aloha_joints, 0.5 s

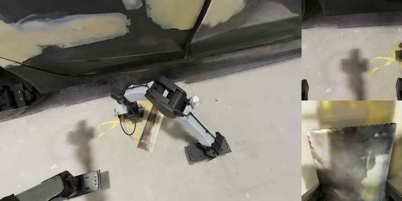R joints 45 143 97 -45 0 -45, 309 4 19, 0 -2 -100, 100 2 0, 68. L joints 12 77 99 -83 7 11, 280 351 425, 48 -1 -88, 0 -100 1, 98. Camera -24 -20 822, 44 -11 -89, -25 -97 0
[0.217, 1.347, 1.722, -1.452, 0.115, 0.187, 1.00, 0.793, 2.495, 1.693, -0.785, 0.009, -0.791, 0.69]

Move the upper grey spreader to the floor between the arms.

[0.217, 1.347, 1.722, -1.452, 0.115, 0.187, 1.00, 0.801, 2.509, 1.717, -0.784, 0.006, -0.780, 0.65]
